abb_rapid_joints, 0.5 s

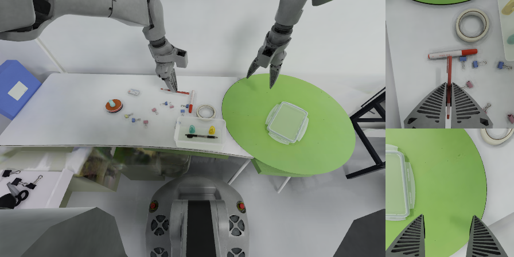R joints 54 -28 -138 -50 12 37 57, 635 -291 110, 8 -6 -99, 60 80 0, 106. L joints -47 25 122 -67 -35 18 -57, 618 116 70, 6 -14 -99, -97 22 -9, 9. Base. Head 0 57. Camera 45 25 607, 54 0 -84, 0 -100 0
T_ROB_R: MoveAbsJ [53.5,-28.0,-137.6,-50.1,11.8,37.2,57.4], vmax, fine, tool0;
T_ROB_R: g_MoveTo 106.4;
T_ROB_L: MoveAbsJ [-46.8,24.8,122.3,-67.1,-35.0,18.1,-56.7], vmax, fine, tool0;
T_ROB_L: g_MoveTo 8.6;
Set_base [0.0,0.0,0.0];
Set_head [0.0,57.5];

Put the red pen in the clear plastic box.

T_ROB_R: g_MoveTo 107.6;
T_ROB_L: MoveAbsJ [-56.1,30.4,120.9,-92.9,-43.2,37.3,-50.9], vmax, fine, tool0;
T_ROB_L: g_MoveTo 2.0;
Set_base [0.0,0.1,0.0];
